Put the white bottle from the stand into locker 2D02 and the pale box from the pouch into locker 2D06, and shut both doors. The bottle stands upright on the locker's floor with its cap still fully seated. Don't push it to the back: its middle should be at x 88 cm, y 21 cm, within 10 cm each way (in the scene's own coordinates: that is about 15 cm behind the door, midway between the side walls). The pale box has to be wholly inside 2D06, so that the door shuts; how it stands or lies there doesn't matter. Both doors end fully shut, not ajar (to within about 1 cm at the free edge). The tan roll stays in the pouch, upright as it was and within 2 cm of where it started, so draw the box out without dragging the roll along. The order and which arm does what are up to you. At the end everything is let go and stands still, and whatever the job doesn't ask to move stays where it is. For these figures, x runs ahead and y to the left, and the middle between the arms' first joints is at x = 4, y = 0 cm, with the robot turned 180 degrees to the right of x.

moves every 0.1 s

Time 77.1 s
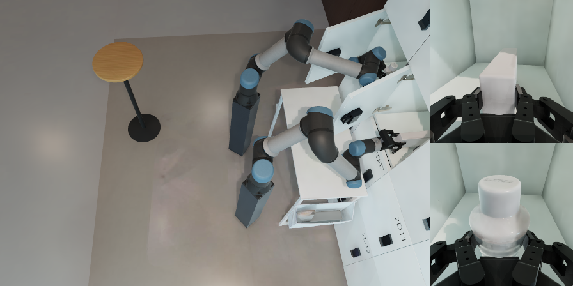C564 R753879550590542510511500401060 L749885446595514526526502403038

R501504500500500500526 L501502500500500500535
R501503500500500500524 L501501500500500500534
R500501500500500500509 L501501500500500500520
L501500500500500500506
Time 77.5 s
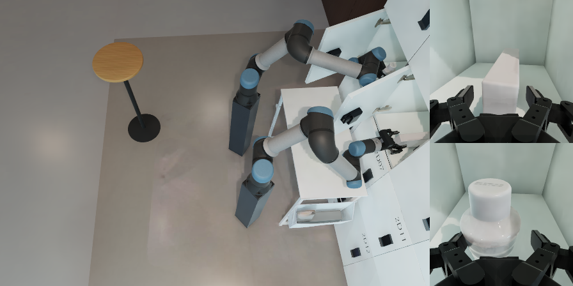C564 R753879550590542510511500401085 L749886446595514526526503403073

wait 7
R495496499 L494497499
R490494498 L489494497
R485491498 L484492496
R482489497 L481490494
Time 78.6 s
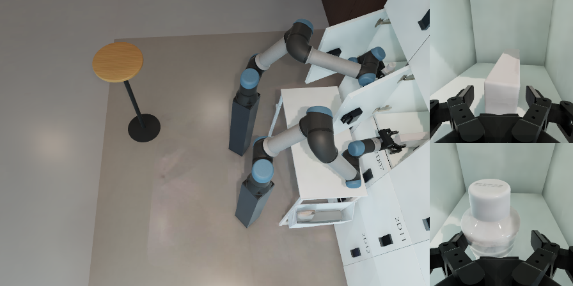C564 R752879550590542511511500401085 L748885446595514526526503404072

R480487497 L480488493
R479486496 L479487492
R478486496 L479487491
R478486496 L479487491
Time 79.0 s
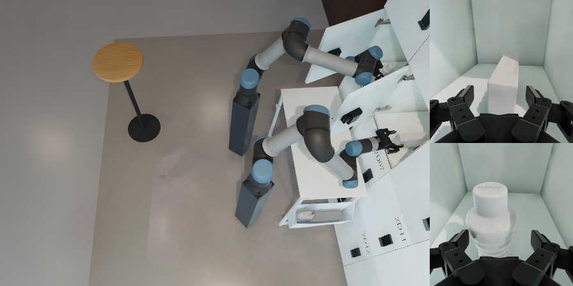C564 R747876550590542511511501401085 L743882445595514526526503404072

R479487495 L479488491500501502500
R479487493500499499500 L478488490499502503500
R479488491 L478489490499502503500
R479488490500498499500 L478489490499502503500
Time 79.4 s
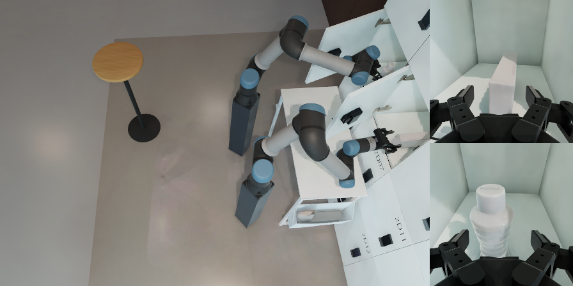C564 R742874548590542511512501401085 L738879443595516526526503403072

R480488490 L478489490499502503500
R480488490500497499500 L479489490499502503500
R481490488500497499500 L479490489499503504500
R482491485500496498500 L478490489499503505500
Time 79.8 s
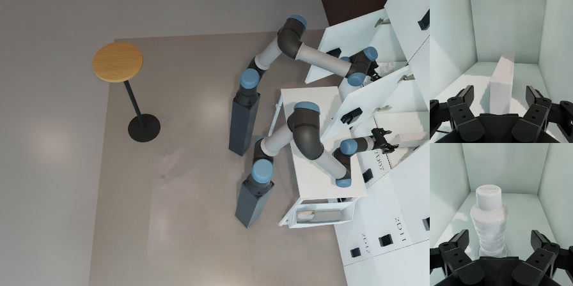C564 R737871546590542513514501401085 L733877441595519524524503403072

R484493483500496498500 L478490489500504505500
R485493482500496498500 L478490489500504505500
R486494482500496498500 L480491489500504505500
R487494483500497498500 L481492490499503505500
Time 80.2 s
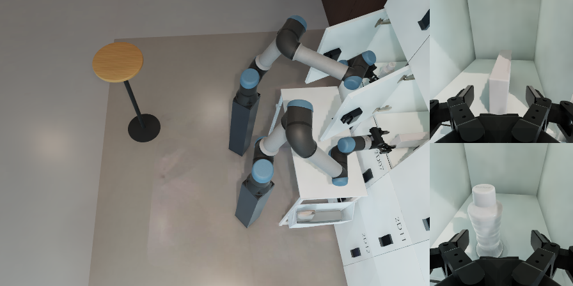C564 R734870542590540516517501402085 L728874440595523522521504402072

R488495485500497498500 L483492490499503505500
R489495486 L484493491499503504500
R490495487500497499500 L485494492499503504500
R490496488 L487495492499503503500
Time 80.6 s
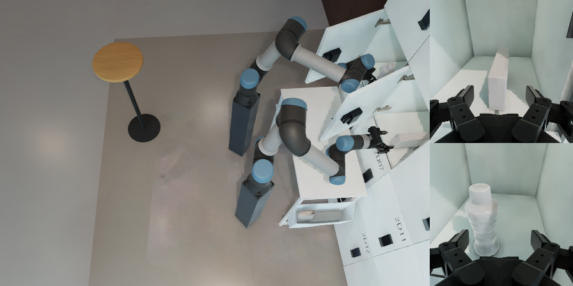C564 R731870539590540518520501402085 L724873438594527520519504402072

R492496490 L489495493500502503500
R492496491 L490496493500502502500
R492496493 L491496494
R492496494 L491497494500502502500
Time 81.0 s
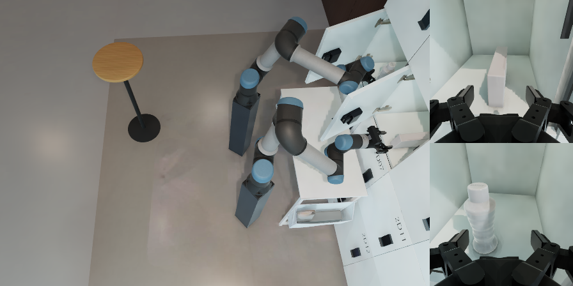C564 R729869537590540519521501402085 L722871437594529518518504402072

R493496494 L492497494
R493496495 L492497494
R494496495 L493497495499502502500
R494496495 L493498495
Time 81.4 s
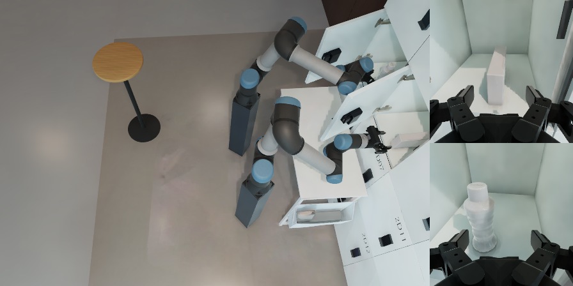C564 R728869536590540520521501402085 L720871436594530517517504402072

R494497496 L494498495
R495497496 L495498496
R495497496 L495498496
R496497497 L495499496500501501500
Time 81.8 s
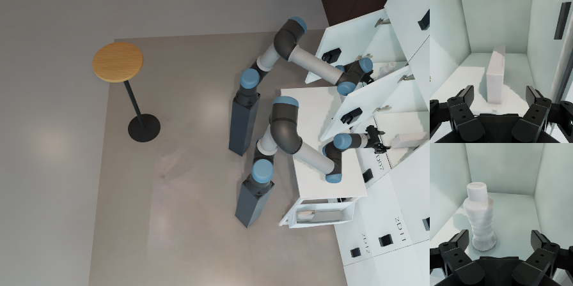C564 R727868535590540520521501402085 L719870436594531517516504401072

R496497497 L495499496
R496497497 L495499496
R496497497499500501500 L496499496500501502500
R495497497 L496499496
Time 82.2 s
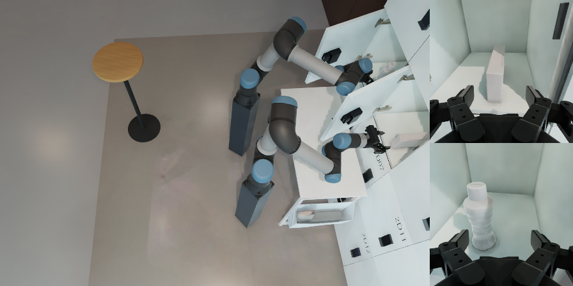C564 R726868535590540520521501402085 L718870436593532516516504401072

R495497497 L496499496
R496497496 L496498496
R496496496 L495498495
R497496496 L496499496
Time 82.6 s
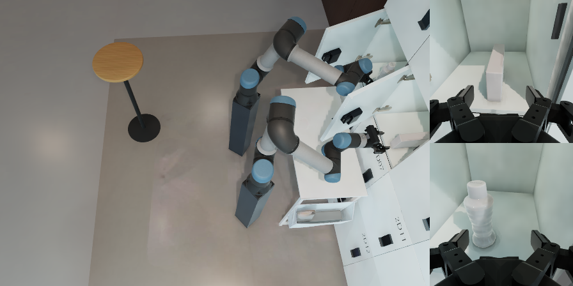C564 R725868535589541519521501402085 L717869435593532516516504401072

R498496497 L497499496
R498497498 L498500497
R499497498 L499500497
R499497498 L499500497
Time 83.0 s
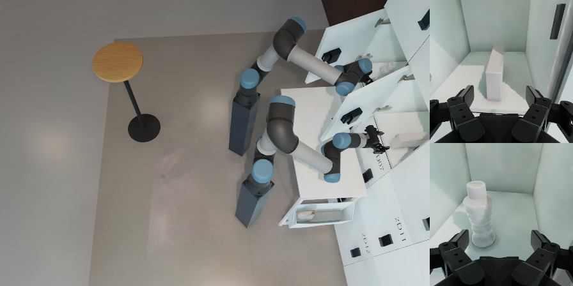C564 R725868534589541519521501402085 L717869435593533516515504401072

R500498499 L499500497
L499500498
hold
hold
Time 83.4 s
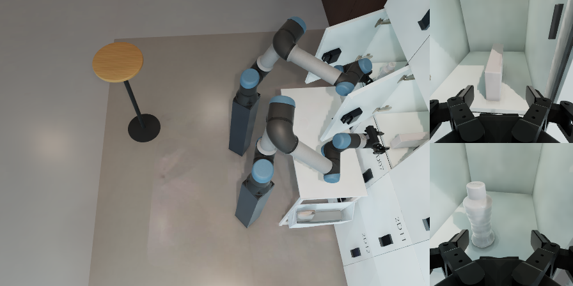C564 R725867534589540519521500402085 L717869434593533516515504401072

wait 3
R495499498500501501494 L495498498500501502494
R489497496500502502494 L491496497499502503494
R484496495500502503494 L487494495499503504494
R480495493500503503490 L484493494499503505490
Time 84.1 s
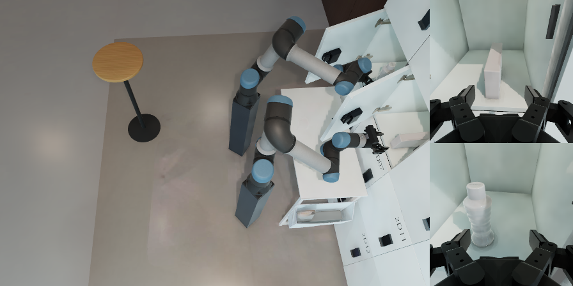C564 R723866533589541518520500402080 L715868434593535514514504401067

R478495492500503503500 L482492493499503505500
R477495492500503504500 L481492493499503505500
R476495492500504504500 L481492492499503505500
R476495492500504504500 L481492492499503505500
